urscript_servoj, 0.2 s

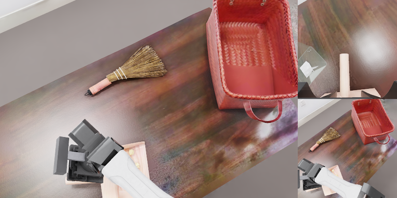R joints 1 97 74 -47 -28 -38, 348 63 99, 29 48 -83, 72 -68 -14, 47. Camera 162 14 1005, 23 -24 -94, -72 -69 0
servoj([0.0165, 1.6957, 1.2935, -0.8229, -0.4970, -0.6602])
rq_move(94)

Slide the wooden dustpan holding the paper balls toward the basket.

servoj([0.0355, 1.7250, 1.2569, -0.8033, -0.4973, -0.6569])
rq_move(96)
